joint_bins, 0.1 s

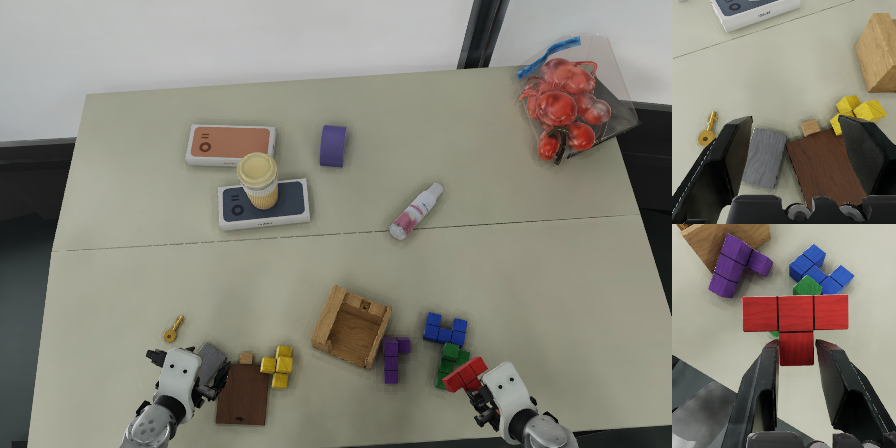R joints 44 -79 -38 -34 72 35 19, 217 -214 97, 58 43 -69, 55 -83 -5, 23. L joints 15 53 42 -46 -67 66 -9, 249 217 127, 78 -29 -56, -35 -94 -1, 60. Camera 48 -8 1058, 43 3 -90, 3 -100 -2

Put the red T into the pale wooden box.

112 127 147 132 123 112 131 28 128 128 128 128 128 128 128 187
